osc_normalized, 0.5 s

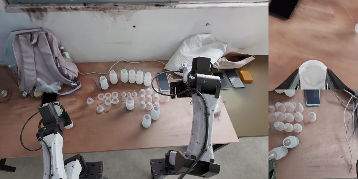R 267 -276 325, 48 -2 -88, 0 -100 2, 98. L 241 332 151, 58 25 -77, 39 -92 -1, 32. Camera -116 -43 933, 55 -2 -83, -5 -100 -1

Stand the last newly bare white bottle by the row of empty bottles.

[0.000, 0.000, 0.000, 0.000, 0.000, 0.000, -1.00, 0.215, -0.224, 0.157, 0.004, -0.007, -0.265, 0.44]
